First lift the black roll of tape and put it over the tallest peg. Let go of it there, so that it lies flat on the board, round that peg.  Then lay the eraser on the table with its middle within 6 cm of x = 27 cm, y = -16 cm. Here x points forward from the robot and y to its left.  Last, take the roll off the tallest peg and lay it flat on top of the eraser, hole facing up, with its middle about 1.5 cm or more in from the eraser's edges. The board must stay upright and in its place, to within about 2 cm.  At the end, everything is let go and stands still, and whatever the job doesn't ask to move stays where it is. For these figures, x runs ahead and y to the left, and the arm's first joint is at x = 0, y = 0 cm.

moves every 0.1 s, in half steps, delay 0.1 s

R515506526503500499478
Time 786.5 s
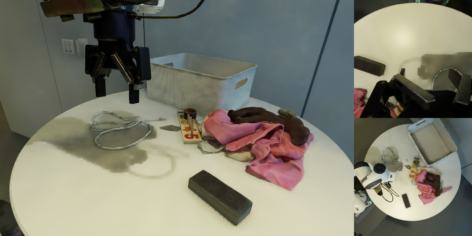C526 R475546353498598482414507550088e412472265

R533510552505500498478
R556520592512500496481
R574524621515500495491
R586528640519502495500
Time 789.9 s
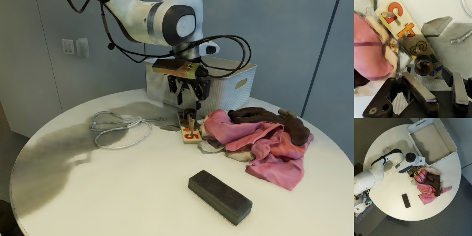C526 R517575420509599515415500552066e445468321

R507526505
R505522504
R503518503
R504518502
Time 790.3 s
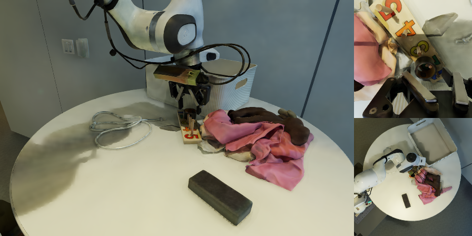C526 R517580421509599514415500552066e447469324

R504518502
R502514501
R503510499
R501504498
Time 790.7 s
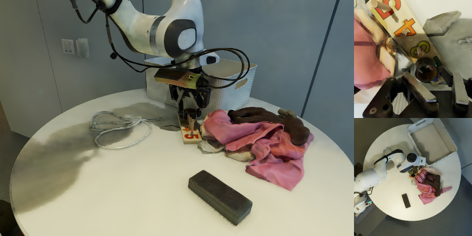C526 R518582422509599514415500552066e447470325

hold
hold
hold
R501500498500500500460
R501500498500500500460
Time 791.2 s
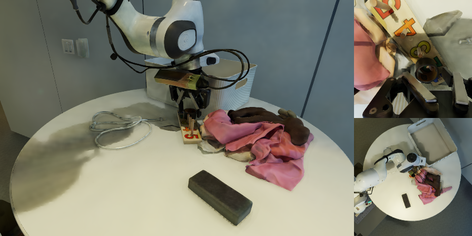C526 R518583422509599514415500552065e447470325

R501500498500500500460
R500500500500500500460
R498500499500500500460
R498500499500500500460
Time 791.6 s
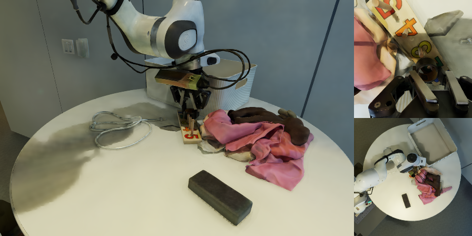C526 R518583422509599514415500552046e447470325

R498470499500500500460
R498440499
R496408477500514500490
R491384449499526502490
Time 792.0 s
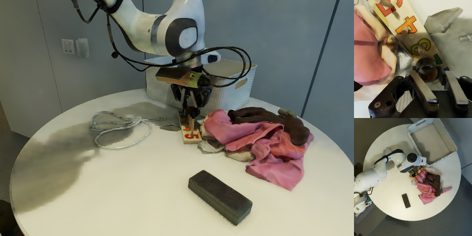C526 R519580423510598515415500552046e447470324

R488400396497542501490
R487426350496552500490
R485462330496550500490
R479488328496546500490
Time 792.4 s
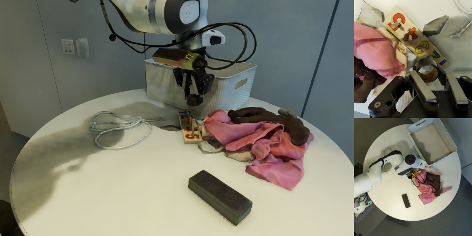C526 R520566413511598515426498567046e442466314

R477500355496532500490
R476502383496522498490
R480500423497514497490
R483498450497508497490
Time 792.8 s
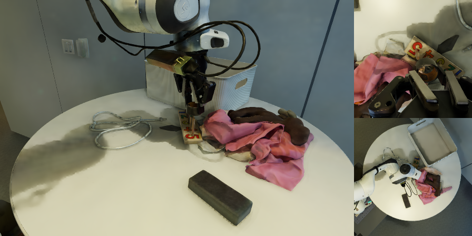C526 R519566394512599512436498577046e436463302

R488498471497506497490
R493498480497504497490
R497498481497504497490
R499498482497504497490
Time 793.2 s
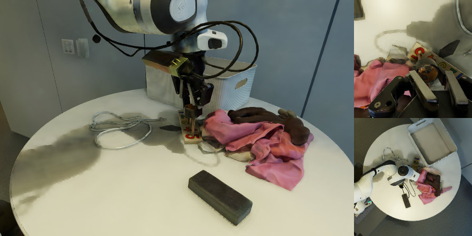C526 R517566392512599512437498578046e435463299

R497498486
R496496490
R496496494
R496498498
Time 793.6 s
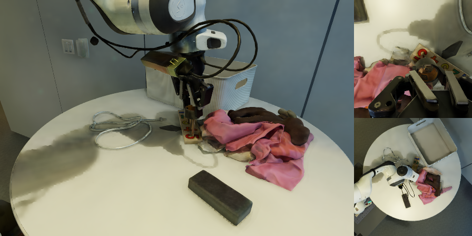C526 R517566390514598511439500579046e434463297

hold
hold
hold
hold
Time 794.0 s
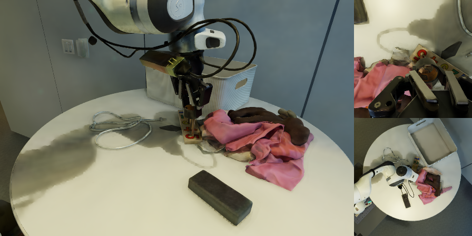C526 R517566389514598511439499579046e434463297

hold
R504522502
R508544501
R510560502
R512566507
R511562509
R511552509
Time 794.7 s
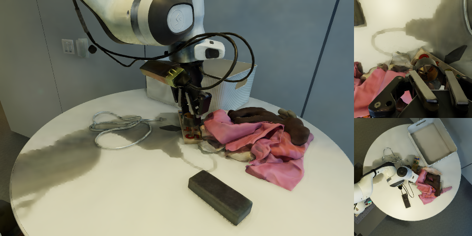C526 R517572388513599510439500579046e435463298

R511542509
R510534508
R510530508
R510526508
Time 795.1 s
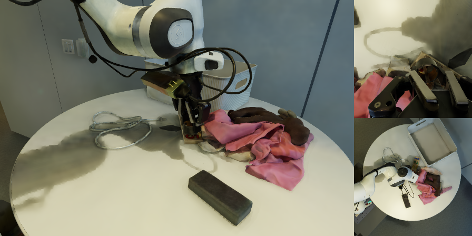C526 R517578388513599510439500579046e437463301

R510524508
R510526508
R510524508
R510520508
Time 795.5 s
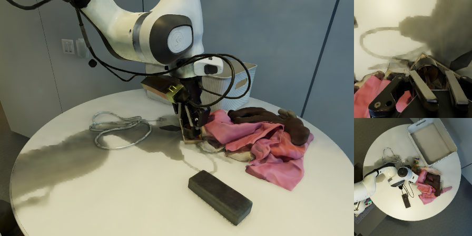C526 R517580388513599510439500579046e438464302

R510514508
R510510508
R508508507
R506508507
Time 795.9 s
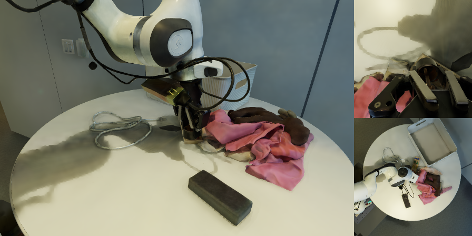C526 R517582389513599510439500579046e438464303

R505506504
R503504503
hold
hold
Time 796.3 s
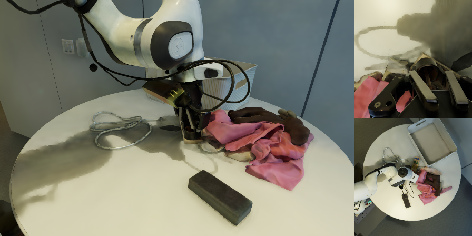C526 R518583389514598511439500579046e439464304

hold
R502500501500500500514
R502500501500500500514
R502500501500500500514
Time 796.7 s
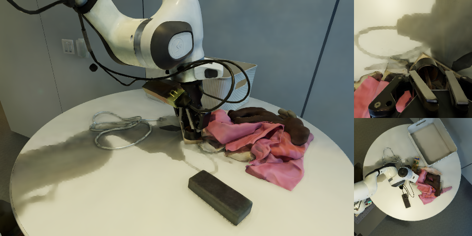C526 R518583389514598511439500579049e439464304

R502500501500500500509
hold
R499496502
R499496502
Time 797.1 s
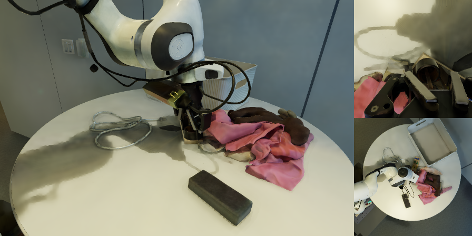C526 R518583389514598511439500579060e439464304

R499496502
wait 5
R494470498
R493440495
R494408472499512502500
R494386446500524504500
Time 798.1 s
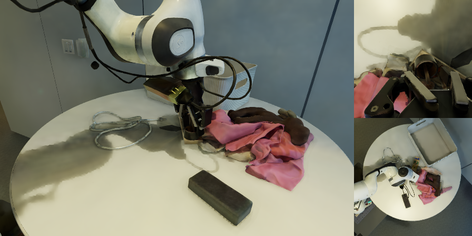C526 R519580390514598511439500579060e438464303

R499408413500546506500
R502440393501562509500
R503476385499572508500
R503498387498578510500
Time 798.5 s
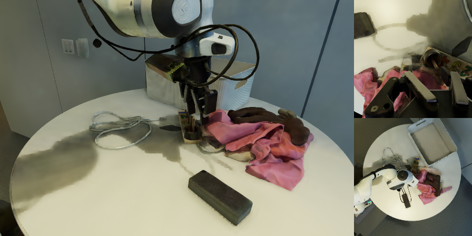C526 R521567381513599509456497590060e433463295

R500508392498580510500
R499508396496580509500
R499506400496582509500
R499504402496582509500
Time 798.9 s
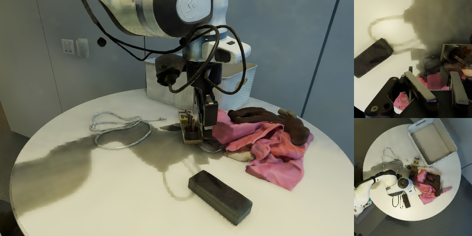C526 R523568366509599505494495600060e429463291

R499504400497582507500
R499504400499582508500
R498506398498582510500
R498506393498582510500
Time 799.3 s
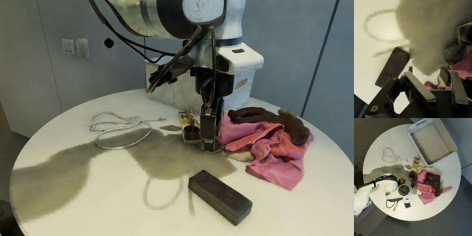C526 R526568355507600503529496596060e427463290

R497516395498578510500
R497526395500574511500
R492536419501556509500
R489544442501538507500
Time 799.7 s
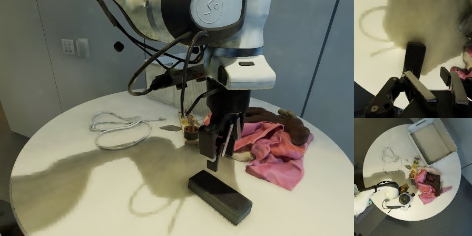C526 R528570340503600500563498578060e425463289

R487534469500524504500
R490524487499514502500
R493514495500510500500
R496510498501508498500
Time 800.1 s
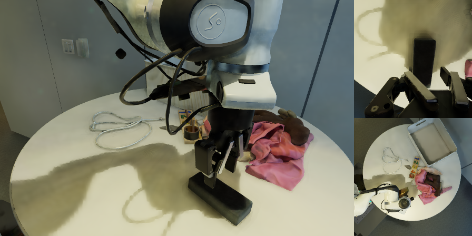C526 R527574333500600500573500569060e425463289

R496510498501506498500
R496510498501506498500
R497508497
R497504497
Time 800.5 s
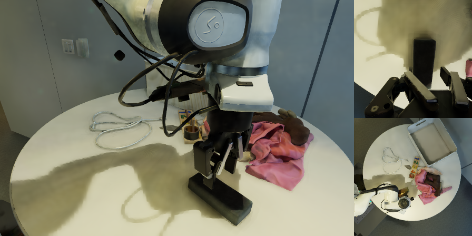C526 R527575333500600500574500567060e425463289

hold
hold
hold
hold
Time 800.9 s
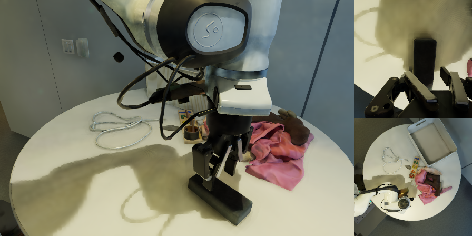C526 R527576333500600500575500566060e425463289

hold
R499496497
R500498496
hold
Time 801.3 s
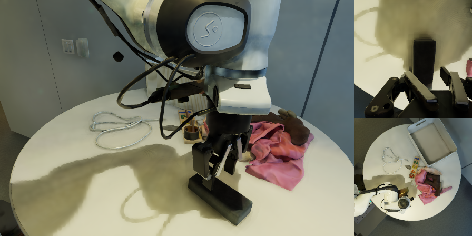C526 R527576333500600501575499566060e425464289

hold
hold
hold
hold
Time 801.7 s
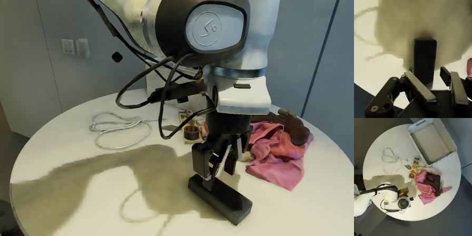C526 R527576333501600500575499566060e425464288

hold
R504516500499500502512
R508530497499500502512
R510538496500500500510
R510542497
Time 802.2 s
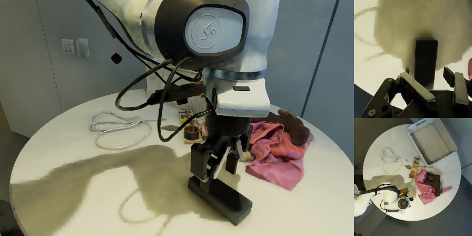C526 R526576333501600500575499566072e425464288

R509540499
R509536499
R511532500
R511526500
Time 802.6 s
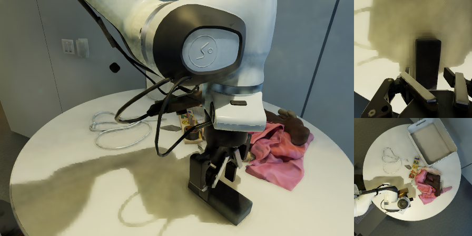C526 R526581332501600501575499566072e427463289

R511526500
R511526500
R508524501
R508520501
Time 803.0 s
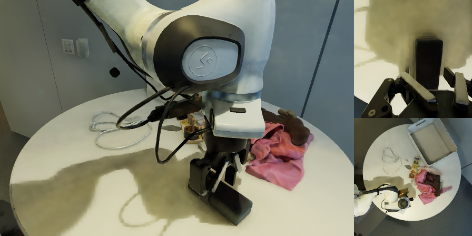C526 R527584332501600501575499566072e428463290

R508516501
R510512502
R510510502
R508508501
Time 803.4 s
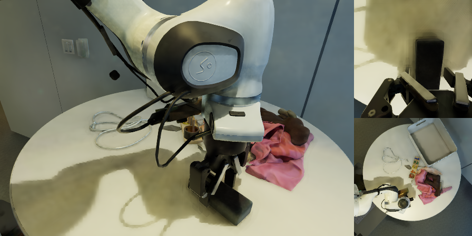C526 R527585332501600500575499566072e429463291

R508506501
R506500500
R506498500
R504496502
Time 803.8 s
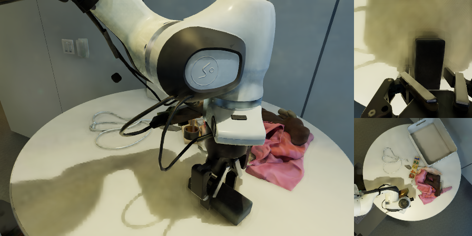C526 R527587332501600500575500566072e430463292

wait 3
R496500500
R496500500
R496500500
R496500500
R496500500
hold
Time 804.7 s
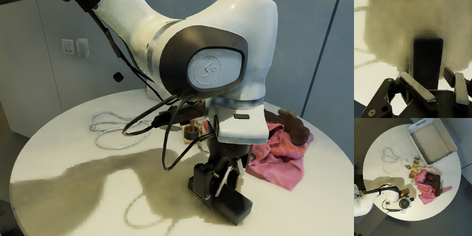C526 R528586332501600500575499566072e431463292

hold
R496500498499500502460
R498500499499500502460
R498498499499500502460
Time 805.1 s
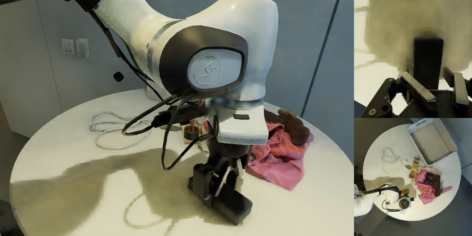C526 R528586332500600500575500566065e431463292

R500498500500500500460
R502498501500500500460
R502498501500500500460
R502498501500500500460
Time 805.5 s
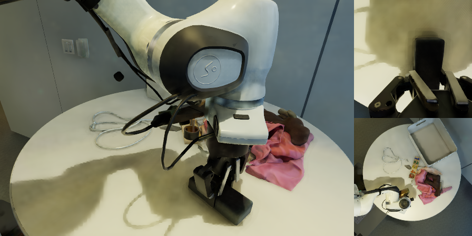C526 R528586332500600500575500566046e431463292

R502498501500500500460
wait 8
R490470503500490500490
R480440507500482500490
R440432521501460498490
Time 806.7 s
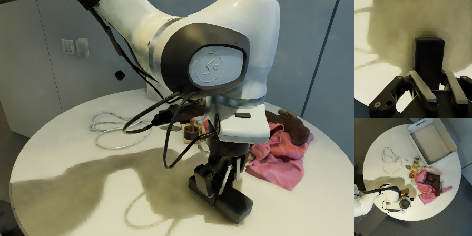C526 R528585332499600500573501568046e430463291

R400434535502440496490
R369454540502426496490
R355474538502420494490
R356492530500420494490
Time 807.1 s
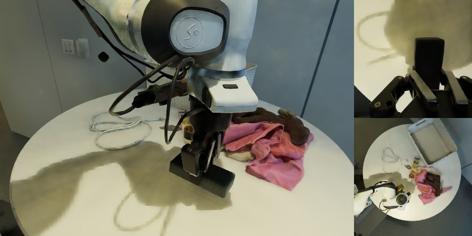C526 R516577339497600500551501586046e422464285

R364500522501422492490
R384516515499434491490
R403528510499444491490
R435542500497460490490
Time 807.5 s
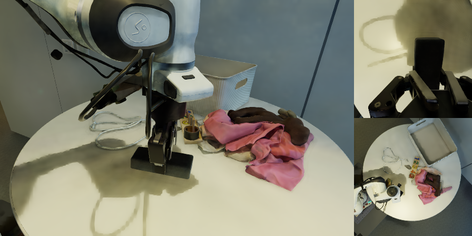C526 R497577345496600501516500599046e412468275

R464552494497472490490
R488548493500484489490
R500542494500492489490
R507528494500496489490
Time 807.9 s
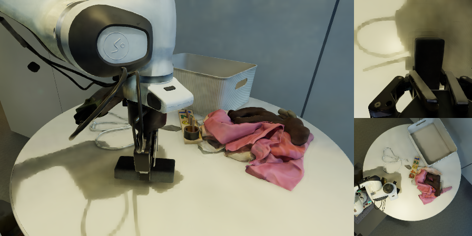C526 R489583346496600500503500600046e411469271

R509520495499496491490
R511514494499498491490
R513512494499498491490
R513512494499498491490
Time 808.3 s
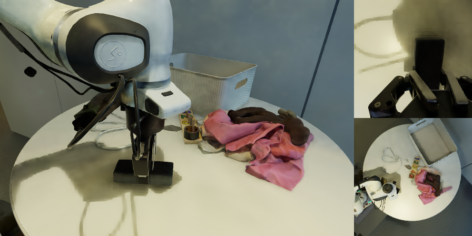C526 R489585346496600501502500600046e411469271

R511512494499498491490
R509510495499500493490
R506506496
R506502496
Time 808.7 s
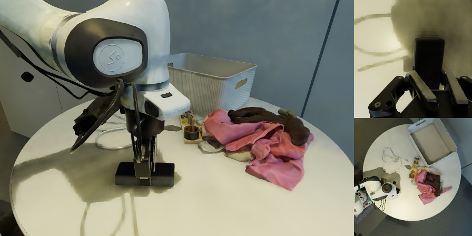C526 R490586345499600500500500600046e411469271

R503500497
hold
hold
hold
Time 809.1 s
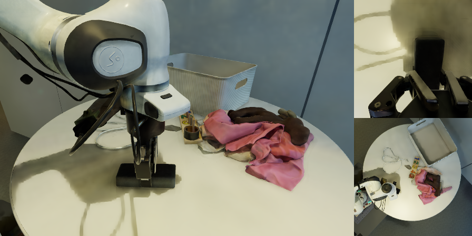C526 R490586345500600500501500600046e411469272

hold
R500498500500500500519
R500498500500500500519
R500498500500498500519
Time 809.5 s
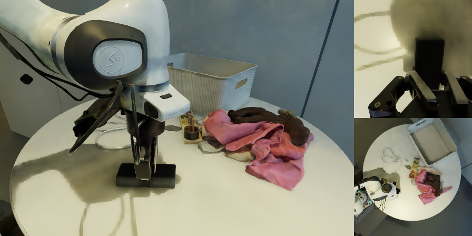C526 R490586345500600500501500600049e411469272

R500498500500498500513
hold
hold
hold
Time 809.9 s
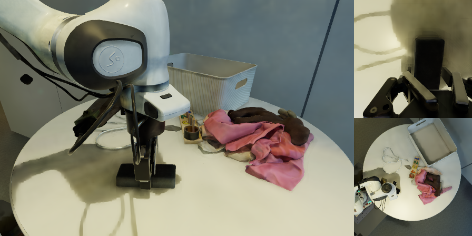C526 R490586345500600500501500600065e411469272

hold
hold
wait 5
R499468502
R499440502
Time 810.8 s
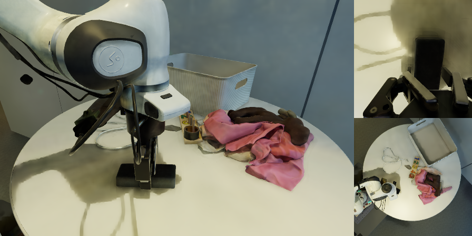C526 R491586345500600500501500600065e410469271

R514412529500486500500
R529396557501470498500
R544414593501450498500
R555440615500436500500
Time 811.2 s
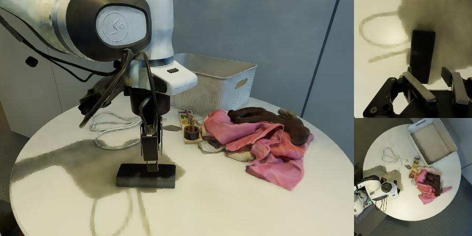C526 R495574349504600502492499600065e410470270

R565470628497430503500
R573490633494426504500
R583502641494430504500
R587508647497434503500
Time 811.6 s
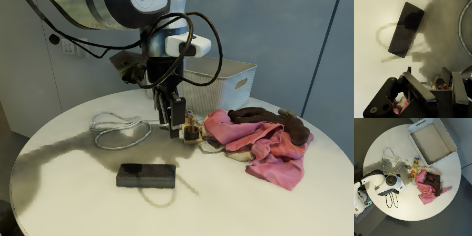C526 R503565365506600504457499590065e421466277

R580522638496454505500
R572534626498470506500
R554548595498486506500
R538556571500494504500
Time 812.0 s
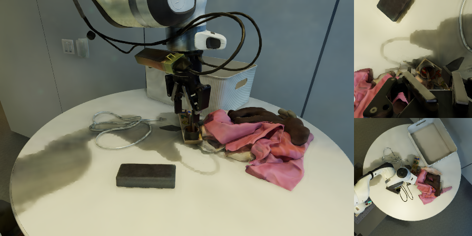C526 R513566382506600503436501577065e433463293

R522544546
R510528530
R502514522502500505500
R498506521504502506500
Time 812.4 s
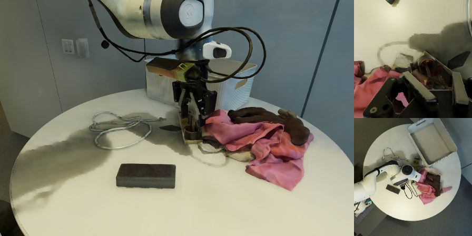C526 R518572387506600502434503575065e438464302

R497506518504502506500
R495508517504502506500
R497508514
R498508510
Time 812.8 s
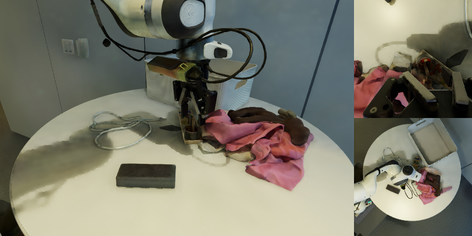C526 R517572388505600503435500576065e439464303

R500504506
hold
hold
hold
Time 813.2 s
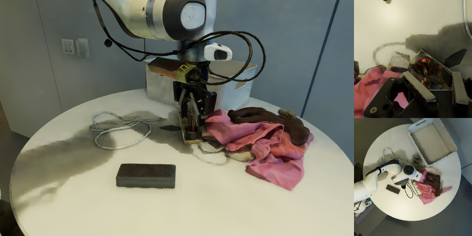C526 R517573389503600503435500576065e440464304

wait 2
R498516499
R498528499
R496538498
R497542497
R497538497
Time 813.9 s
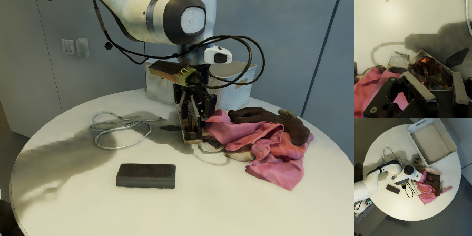C526 R518575390504600504435500576065e440464305

R497532497
R497526497
R495520496
R495520496
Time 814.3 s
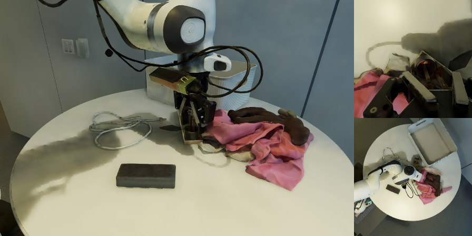C526 R518579390504600503435500576065e441465307

R495522496
R495520496
R495516496
R495510496
